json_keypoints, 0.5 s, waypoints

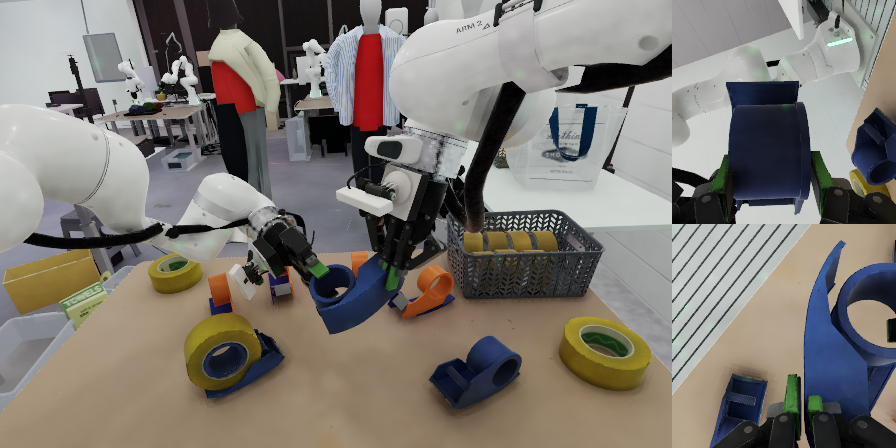R 367 -104 241, -18 31 -93, 70 70 10, 4. L 401 -7 210, -79 -60 -12, 28 -17 -94, 51. Camera -93 -56 569, 89 5 -45, 2 -100 -7
{"right": {"points": [389.2, -140.8, 352.7, 358.6, -112.2, 239.6, 375.8, -95.0, 241.9]}, "left": {"points": [496.4, 64.8, 225.2, 411.0, -12.9, 177.0, 391.4, -0.6, 243.8]}}

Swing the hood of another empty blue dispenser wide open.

{"right": {"points": [415.4, -126.3, 359.3, 371.8, -124.5, 247.1, 379.4, -106.0, 246.2]}, "left": {"points": [509.3, 56.2, 229.1, 412.7, -9.1, 197.0, 404.4, -3.9, 225.6]}}
